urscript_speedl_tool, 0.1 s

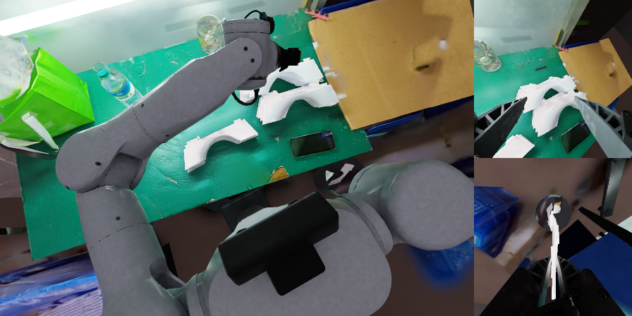R 596 922 78, 14 93 35, -86 -6 50, 7. L 96 548 349, 32 81 50, 95 -28 -16, 78. Camera 796, 0 98 17, 100 0 0

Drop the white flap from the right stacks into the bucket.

speedl(in_tool([0.091, 0.030, 0.253, 0.17, 0.10, -0.05]), a=5) # right
rq_move(255) # right
speedl(in_tool([0.000, 0.000, 0.000, 0.00, 0.00, 0.00]), a=5) # left
rq_move(0) # left
